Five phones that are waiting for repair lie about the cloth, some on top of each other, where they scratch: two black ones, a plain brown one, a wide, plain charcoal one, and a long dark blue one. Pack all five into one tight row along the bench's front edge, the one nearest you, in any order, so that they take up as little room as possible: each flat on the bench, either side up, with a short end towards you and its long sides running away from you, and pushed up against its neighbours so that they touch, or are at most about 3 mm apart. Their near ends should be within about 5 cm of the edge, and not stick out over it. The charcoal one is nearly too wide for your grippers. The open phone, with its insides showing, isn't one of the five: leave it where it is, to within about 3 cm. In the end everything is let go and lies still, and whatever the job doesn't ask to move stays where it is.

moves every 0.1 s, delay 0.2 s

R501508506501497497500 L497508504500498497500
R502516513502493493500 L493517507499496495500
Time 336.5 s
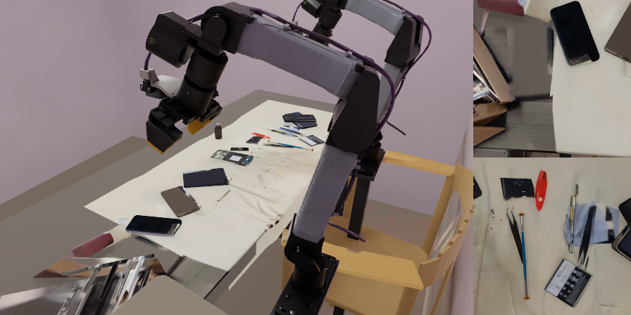C527 R559578565460590520550503587093 L473576410461590520548501588093

R503527522502491491500 L488528512499494493500
R504536528502490490500 L484535516499494493500
R504536528503489491500 L483533516500493495500
R503534529503489493500 L481532516500493497500
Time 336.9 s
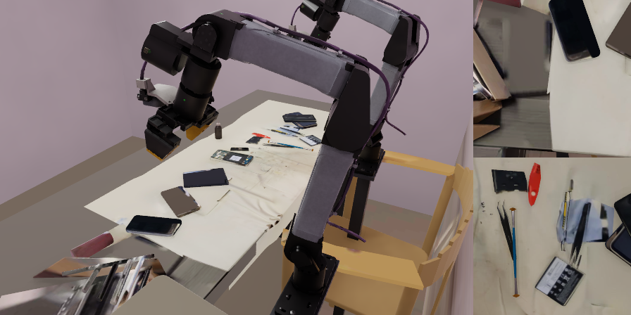C527 R560583569465592518547500589093 L471582412466592518546500589093

R501532530504488494500 L480532517501493498500
R502534532504489494500 L479534518501493497500
R500527523503490496500 L483525514501494498500
R501527524503490496500 L483525515500495499500
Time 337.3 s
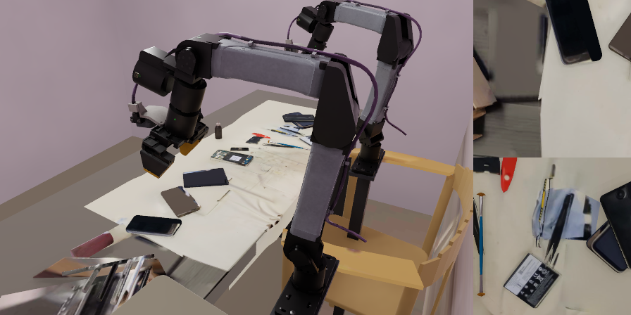C527 R561594578471594517540496592093 L467594417472595515541498591093

R502528526503490495500 L483527516500495499500
R503535530502490494500 L482534518500494497500
R503530523501492494500 L485528514500495497500
R503530523501491494500 L485528514500494497500
